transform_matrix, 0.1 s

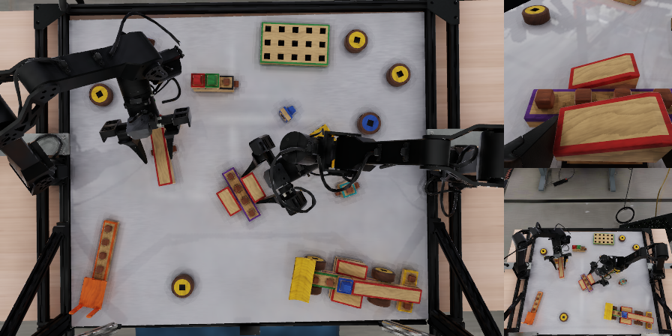R -41 -13 43, -43 75 -50, 87 49 -1, 63. L 32 193 79, -85 -14 -50, 17 -99 -1, 51. Camera 0 -11 858, 0 0 -100, -1 -100 0
right matrix: -0.239 0.872 -0.426 -0.041 0.438 0.489 0.755 -0.013 0.867 -0.006 -0.499 0.043; gripper: 0.063
left matrix: 0.492 0.168 -0.854 0.032 0.093 -0.986 -0.140 0.193 -0.865 -0.010 -0.501 0.079; gripper: 0.051

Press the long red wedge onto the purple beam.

right matrix: -0.246 0.872 -0.423 -0.041 0.430 0.489 0.759 -0.013 0.869 0.005 -0.495 0.038; gripper: 0.022
left matrix: 0.495 0.173 -0.851 0.020 0.097 -0.985 -0.143 0.191 -0.863 -0.012 -0.504 0.071
